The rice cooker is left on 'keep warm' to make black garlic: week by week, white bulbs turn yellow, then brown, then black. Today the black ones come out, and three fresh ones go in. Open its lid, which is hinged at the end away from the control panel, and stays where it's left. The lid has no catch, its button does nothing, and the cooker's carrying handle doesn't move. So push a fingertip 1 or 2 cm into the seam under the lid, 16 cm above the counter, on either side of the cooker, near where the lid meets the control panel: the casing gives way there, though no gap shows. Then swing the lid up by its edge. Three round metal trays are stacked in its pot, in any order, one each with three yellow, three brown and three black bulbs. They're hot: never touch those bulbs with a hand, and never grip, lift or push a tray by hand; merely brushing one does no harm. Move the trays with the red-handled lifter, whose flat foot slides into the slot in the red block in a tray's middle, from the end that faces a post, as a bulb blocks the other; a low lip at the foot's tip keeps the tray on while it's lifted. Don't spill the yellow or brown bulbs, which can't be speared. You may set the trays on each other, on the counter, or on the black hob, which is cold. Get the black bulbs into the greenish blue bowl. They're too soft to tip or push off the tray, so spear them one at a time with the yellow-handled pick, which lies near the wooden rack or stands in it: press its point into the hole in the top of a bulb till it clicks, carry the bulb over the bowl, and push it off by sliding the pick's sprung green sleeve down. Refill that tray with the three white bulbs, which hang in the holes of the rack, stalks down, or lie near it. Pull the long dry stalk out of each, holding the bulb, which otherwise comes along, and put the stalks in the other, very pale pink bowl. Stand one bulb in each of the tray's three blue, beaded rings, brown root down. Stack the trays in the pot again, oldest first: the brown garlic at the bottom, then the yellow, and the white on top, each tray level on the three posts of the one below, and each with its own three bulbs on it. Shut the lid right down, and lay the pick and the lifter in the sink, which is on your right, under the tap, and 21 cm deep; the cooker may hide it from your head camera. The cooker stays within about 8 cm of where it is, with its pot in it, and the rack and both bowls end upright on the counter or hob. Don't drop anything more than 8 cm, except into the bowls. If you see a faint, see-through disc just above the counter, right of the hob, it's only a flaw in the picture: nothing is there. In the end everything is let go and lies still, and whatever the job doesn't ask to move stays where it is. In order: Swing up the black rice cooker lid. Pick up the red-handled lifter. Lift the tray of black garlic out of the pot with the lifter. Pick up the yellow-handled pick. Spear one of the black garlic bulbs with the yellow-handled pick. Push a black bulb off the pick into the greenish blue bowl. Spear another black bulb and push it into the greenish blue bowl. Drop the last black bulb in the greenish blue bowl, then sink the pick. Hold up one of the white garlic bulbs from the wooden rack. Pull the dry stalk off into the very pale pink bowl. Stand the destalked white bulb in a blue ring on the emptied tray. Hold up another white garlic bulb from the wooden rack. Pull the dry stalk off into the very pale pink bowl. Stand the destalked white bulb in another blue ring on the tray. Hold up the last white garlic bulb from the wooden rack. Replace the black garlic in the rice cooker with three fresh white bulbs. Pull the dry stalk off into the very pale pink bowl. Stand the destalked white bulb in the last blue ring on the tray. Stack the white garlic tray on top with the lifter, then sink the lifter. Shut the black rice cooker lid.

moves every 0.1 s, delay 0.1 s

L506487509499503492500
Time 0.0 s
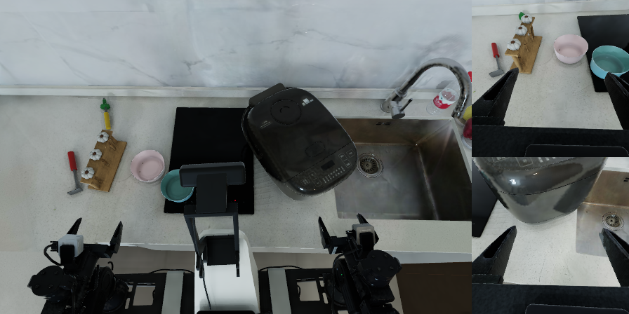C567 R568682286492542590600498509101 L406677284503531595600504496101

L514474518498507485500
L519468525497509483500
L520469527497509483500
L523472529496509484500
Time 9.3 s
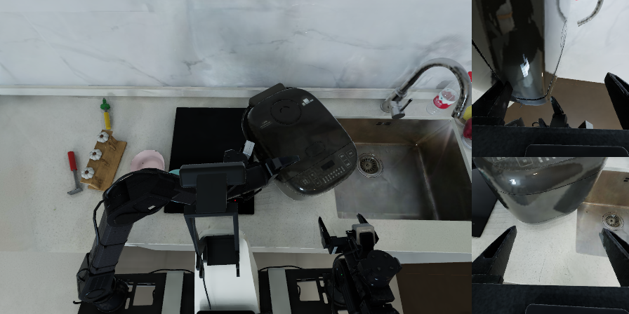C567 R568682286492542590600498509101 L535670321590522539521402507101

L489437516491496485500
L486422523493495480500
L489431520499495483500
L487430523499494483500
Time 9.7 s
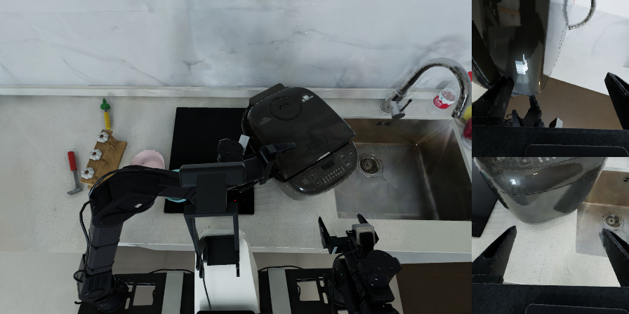C567 R568682286492542590600498509101 L532661323591521537512404525101

L482428531495493481500
L484433528499494482500
L480429533500492481500
L475430541497490481500
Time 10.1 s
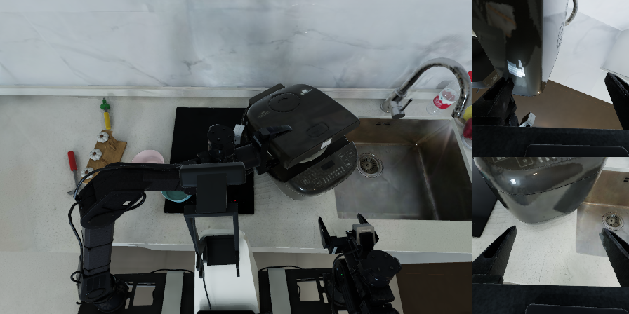C567 R568682286492542590600498509101 L530649327592515537500407536101

L478439535501491484500
L473436540501490483500
L468440547496490482500
L463438555496488480500
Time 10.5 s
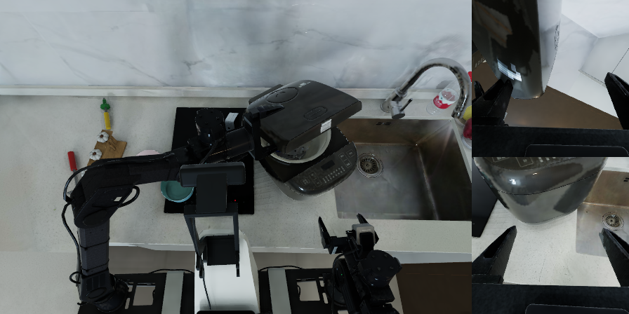C567 R568682286492542590600498509101 L525638335592507539487413547101

L469449545501488486500
L470461542502488489500
L471469541498490489500
L471470542497491488500
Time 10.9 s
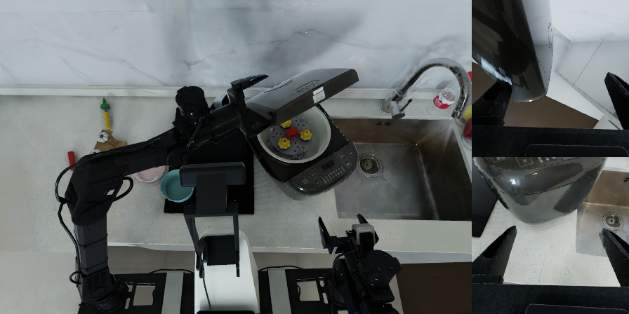C567 R568682286492542590600498509101 L518626347589496545471420552101

L469473544498490489500
L469478545497490489500
L470482542497491490500
L470486543497491490500
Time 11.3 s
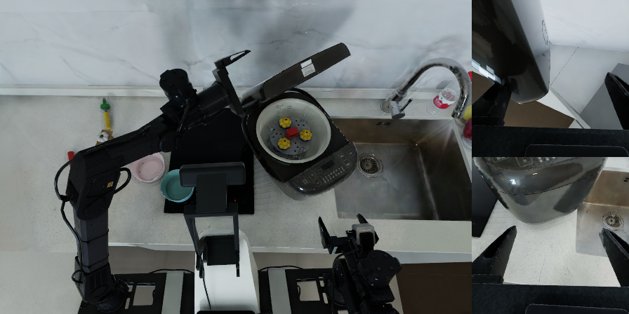C567 R568682286492542590600498509101 L510619358586488550457430557101

L470490542496491490500
L471492540497491491500
L478495529499493495500
L481497525499493496500
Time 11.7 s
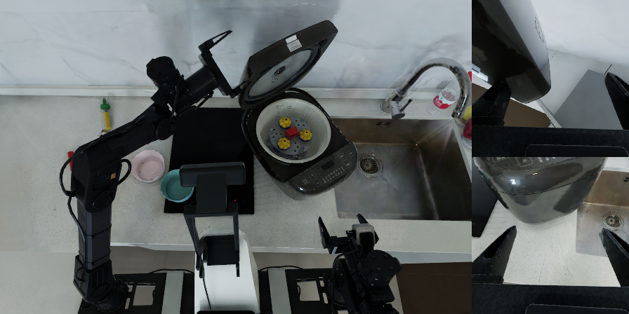C567 R568682286492542590600498509101 L502616369581482555446439559101

L482499524497494496500
L482500524498494496500
L484500521499494497500
L486500518499495497500
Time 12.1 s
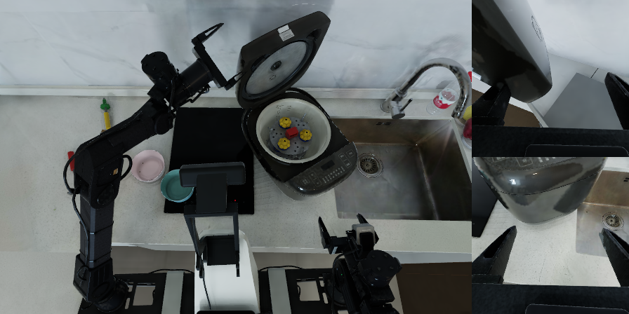C567 R568682286492542590600498509101 L498615375579479558442444559101

L487501517499495498500
L488501516499495498500
L488501515499495498500
L488501515499496498500
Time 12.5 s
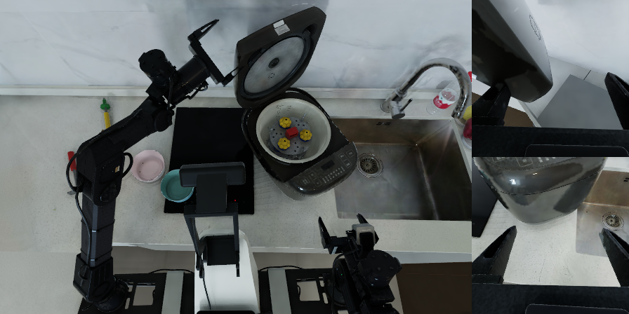C567 R568682286492542590600498509101 L496615378577478560439447559101

L489501514499496498500
L490501511500496499500
L492500508500496500500
L493500508500496500500
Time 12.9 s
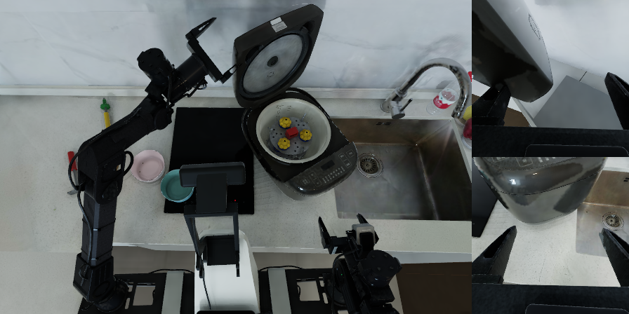C567 R568682286492542590600498509101 L495616380576477560438449559101

L493501508500496500500
L493500507500496500500
L494501505
L496500504
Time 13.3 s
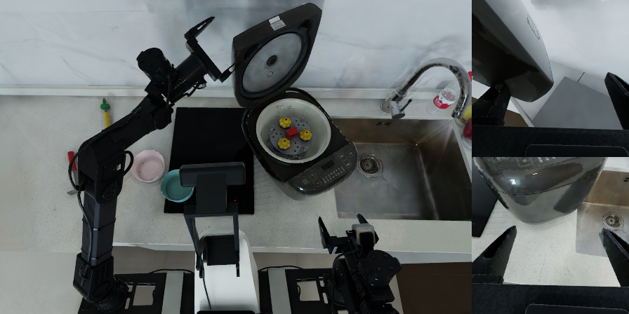C567 R568682286492542590600498509101 L494616381575477562436449558101

L497500503
L498500501
hold
hold
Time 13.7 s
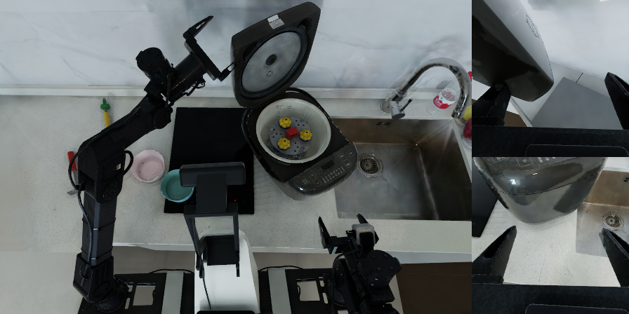C567 R568682286492542590600498509101 L493616382574477563436449557101

L486501493
L473500486
L472499485
L473502484501502503460
L474509481501504506460
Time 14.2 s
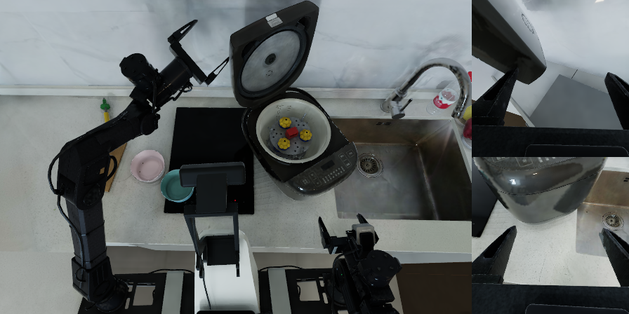C567 R568682286492542590600498509101 L482616379573478565435448555095

L479512480500505507460
L479514483500506510475
L479518484500507513488
L481518486499505511500
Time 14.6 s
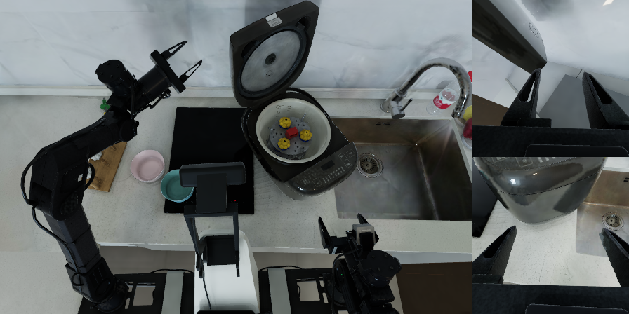C567 R568682286492542590600498509101 L471621374577487563444439556046

L482518486499505511500
L481520484499507512500
L481517487499506511500
L481517487499506511500
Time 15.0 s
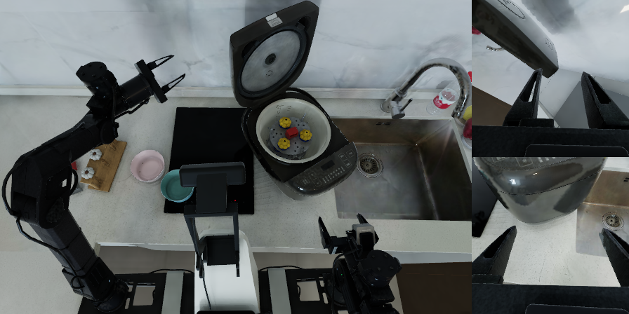C567 R568682286492542590600498509101 L461629371580501560458430557044

L480518485499507512500
L482517487499505510500
L481516487499505510500
L480519485499507512500
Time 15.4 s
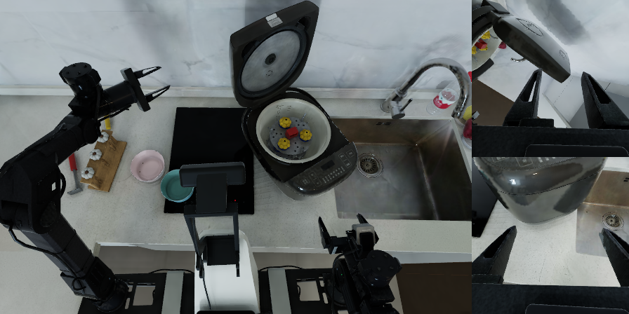C567 R568682286492542590600498509101 L450637368581515557473423558044

L482516487498505510500
L482513488499505509500
L480514487500507511500
L482514489499505509500
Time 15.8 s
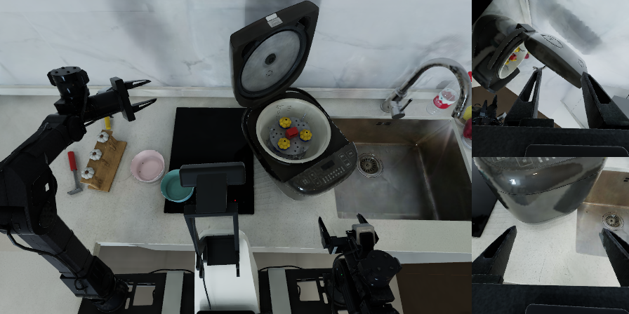C567 R568682286492542590600498509101 L440645364579531553491420560044

L482514489499505509500
L480518488499506511500
L482516491498504509500
L483516491498504509500
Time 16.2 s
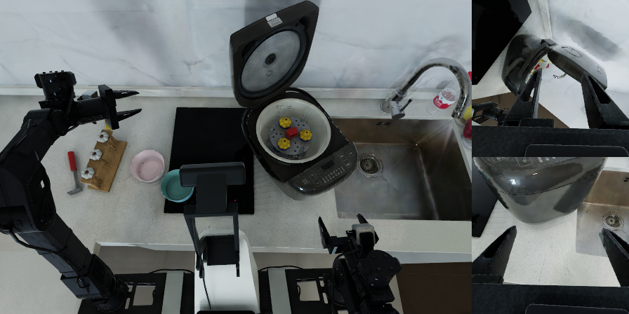C567 R568682286492542590600498509101 L429652360574545550508420559044

L481518490499505510500
L482517491498504509500
L482517491498504509500
L480518491499505510500
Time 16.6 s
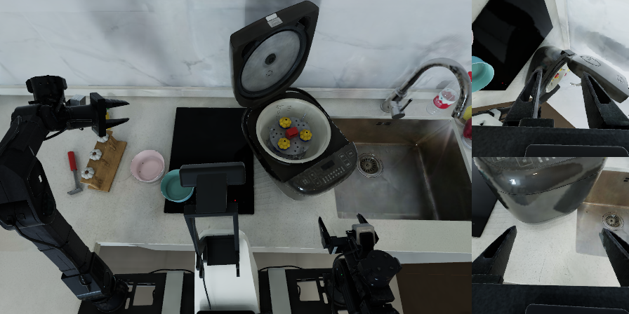C567 R568682286492542590600498509101 L419660357567557547524423559044

L482516492499504508500
L483517492499504509500
L481518491499505510500
L483516493499504508500
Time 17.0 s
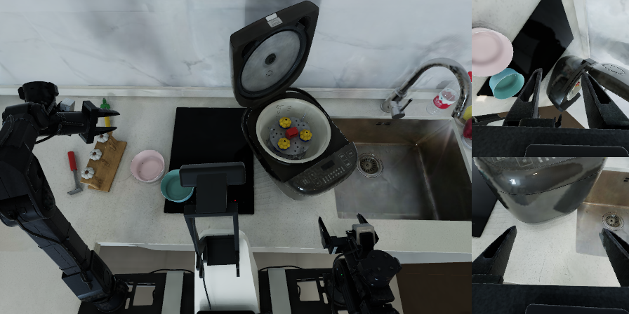C567 R568682286492542590600498509101 L409667354558569544541429557044

L482517493499503508500
L481519492500504510500
L484518492499504509500
L484519492499504508500
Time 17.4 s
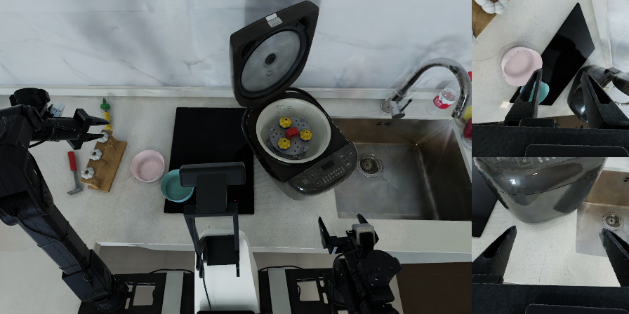C567 R568682286492542590600498509101 L398674351546578542555437555044

L481520492499504510500
L483519492499503508500
L484519493500504508500
L481521492500505510500
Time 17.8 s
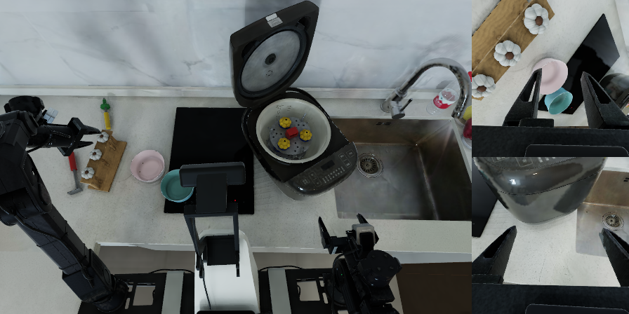C567 R568682286492542590600498509101 L387681347534585540567448553044

L484519493500504508500
L484520493500503508500
L482522493500504510500
L485519493500504508500
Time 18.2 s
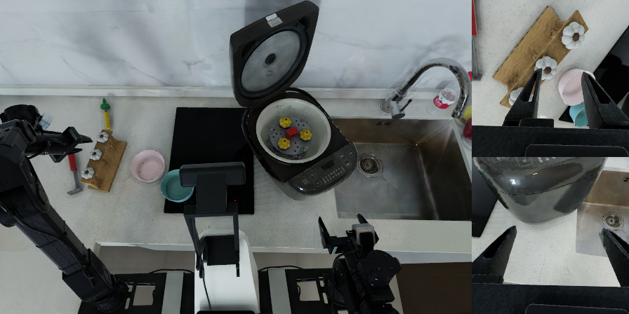C567 R568682286492542590600498509101 L376689344520590539577461550044

L485519494500504508500
L481522493500504510500
L485521494500504508500
L485521493500504508500
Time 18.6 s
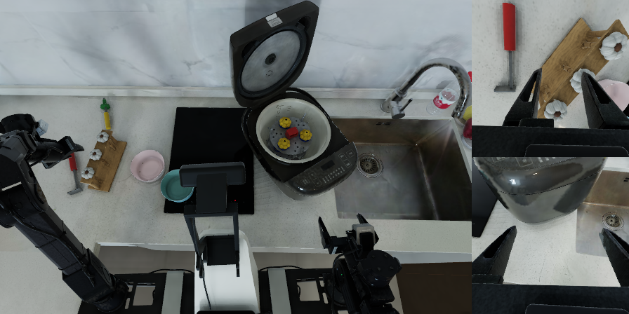C567 R568682286492542590600498509101 L366696341505592539585476547044

L484521494500504509500
L486520494500503508500
L496514498500503503500
L499512499500503502500
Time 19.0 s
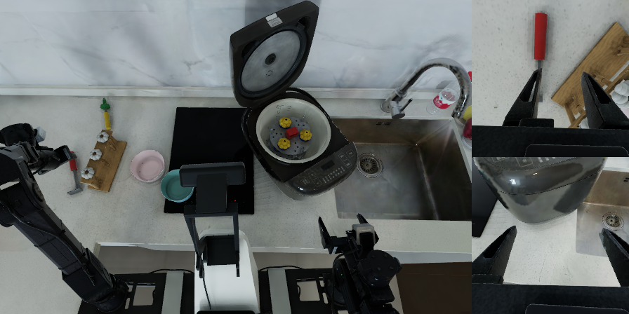C567 R568682286492542590600498509101 L356702338492592538589489545044

L497511500501503503500
L498512498500503502500
L500511499500503501500
L502509500500503501500
